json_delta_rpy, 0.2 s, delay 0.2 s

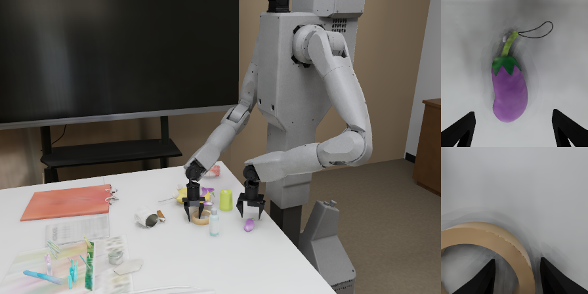R 496 33 14, 7 25 -97, 96 -27 0, 41. L 285 175 59, -1 0 -100, -83 56 1, 71. Base. Camera 977 1535 929, -35 -87 -34, -93 37 0

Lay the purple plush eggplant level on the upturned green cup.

{"right": {"position": {"x": -2.5, "y": 4.9, "z": 20.9}, "rotation": {"roll": 0.9, "pitch": 0.2, "yaw": 0.4}, "grip": 0.47}, "left": {"position": {"x": -0.6, "y": 0.0, "z": -8.7}, "rotation": {"roll": -0.1, "pitch": 0.3, "yaw": -1.0}, "grip": 0.80}}
